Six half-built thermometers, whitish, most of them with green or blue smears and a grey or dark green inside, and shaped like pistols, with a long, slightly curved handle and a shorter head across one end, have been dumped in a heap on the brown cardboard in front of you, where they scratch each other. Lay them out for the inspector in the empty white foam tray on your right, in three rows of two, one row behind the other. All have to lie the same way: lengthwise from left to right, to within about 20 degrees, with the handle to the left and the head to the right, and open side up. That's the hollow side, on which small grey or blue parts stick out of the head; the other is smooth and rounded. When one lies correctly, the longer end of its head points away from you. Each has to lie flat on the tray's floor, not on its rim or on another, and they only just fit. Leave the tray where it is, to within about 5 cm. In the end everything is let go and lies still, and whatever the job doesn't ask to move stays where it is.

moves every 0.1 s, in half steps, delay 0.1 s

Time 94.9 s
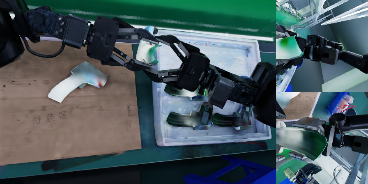C567 R549625303410525535515441580064e672582249 L549616297598494482487545412042e450584258

R492506502
R496504501500500500460
R500504500500500500460
R502502500500500500460
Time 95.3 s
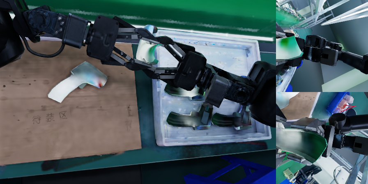C567 R548626303410525535515441580052e671583249 L549616297598493482487545412042e450584258

R502502500500500500460
R500502500500500500460
R500502500500500500460
hold
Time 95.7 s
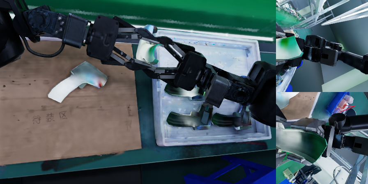C567 R548626303410525535515441580051e671583249 L549616297598494482487545412042e450584258

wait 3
L502500498500500500514
L502500498500500500514
L500498498500502500512
R500498500500500500460
R500498500500500500460 L499500506
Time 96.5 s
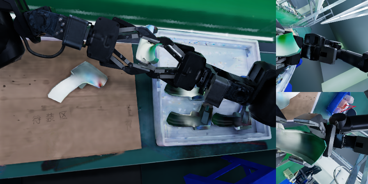C567 R548626303410525535515441580050e671583249 L550616296598494481486545412054e450584258

R500498500500500500460 L499500504
hold
L477500507
L455502510
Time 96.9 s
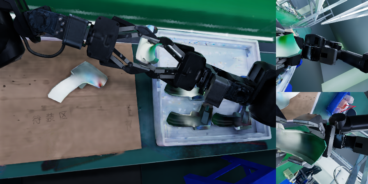C567 R548626303410525535515442580050e671583249 L548615297598493481486545412054e449584258

L443506512
L445508512
R529508504495502487490 L466520505503496514500
R557516510490504474490 L487530497504494530500
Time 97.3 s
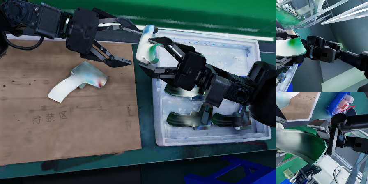C567 R549627303410527535514442580050e671582249 L539617299598495482486545412054e447583256

R545508511496504480490 L495512497504496520500
R545506511496504480490 L495508497506496519500
R559516509490504472490 L496526493504496530500
R546506512496502480490 L495510497504498520500
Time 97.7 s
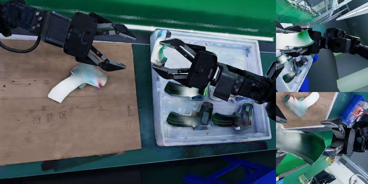C567 R561631305419547535505447585050e676575247 L538623298598517487480544412054e441576253

R543504511496502480490 L497508497504498520500
R559516509490504472490 L497524495504496530500
R544506513496504480490 L497512495504498520500
R543504511496504480490 L499510494506498519500
